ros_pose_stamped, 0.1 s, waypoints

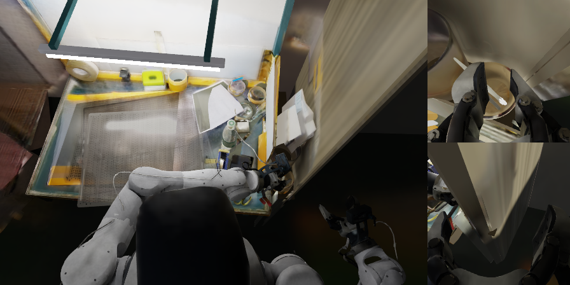R 247 -434 199, 91 34 -22, 33 -94 -8, 101. L 368 -321 68, 26 -86 -43, -94 -33 9, 25. Camera 17 -46 1160, 41 2 -91, 3 -100 0
right_pose: {position: {x: 0.2474, y: -0.4341, z: 0.1992}, orientation: {x: -0.773, y: -0.106, z: -0.610, w: 0.137}}
right_gripper: {position: 0.1013}
left_pose: {position: {x: 0.3677, y: -0.3209, z: 0.0683}, orientation: {x: 0.705, y: -0.466, z: 0.413, w: 0.340}}
left_gripper: {position: 0.0251}

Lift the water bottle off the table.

right_pose: {position: {x: 0.2446, y: -0.4114, z: 0.1891}, orientation: {x: -0.771, y: -0.099, z: -0.612, w: 0.144}}
right_gripper: {position: 0.1006}
left_pose: {position: {x: 0.3619, y: -0.2992, z: 0.0900}, orientation: {x: 0.705, y: -0.466, z: 0.410, w: 0.344}}
left_gripper: {position: 0.0258}
